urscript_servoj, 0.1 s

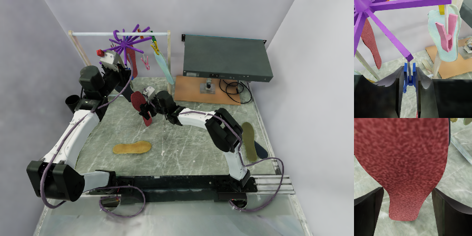R joints 47 122 83 20 -14 -2, 382 163 132, 45 84 -31, 87 -48 -4, 67. L joints -7 74 65 7 17 0, 425 204 361, 91 -40 -1, -40 -91 0, 14. Camera -123 6 856, 52 -3 -85, -2 -100 2
servoj([0.8227, 2.1284, 1.4454, 0.3557, -0.2467, -0.0407]) # right
rq_move(55) # right
servoj([-0.1244, 1.2868, 1.1423, 0.1243, 0.2911, 0.0052]) # left
rq_move(213) # left

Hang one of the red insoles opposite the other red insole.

servoj([0.8128, 2.1437, 1.5017, 0.4268, -0.2073, -0.0177]) # right
rq_move(174) # right
rq_move(255) # left
